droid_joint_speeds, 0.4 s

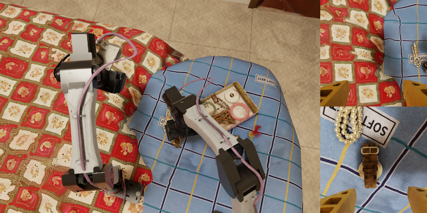R joints 49 118 90 -64 -2 17, 246 58 76, -5 -1 -100, 52 -85 -2, 57. L joints 24 80 103 -86 12 22, 271 311 322, 48 -2 -88, -2 -100 1, 58. Camera -68 33 1070, 37 13 -92, 32 -95 0

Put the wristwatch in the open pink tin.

[0.04, 0.03, -0.15, 0.19, 0.00, 0.07, 0.39, 0.00, 0.00, 0.00, 0.00, 0.00, 0.00, 0.39]
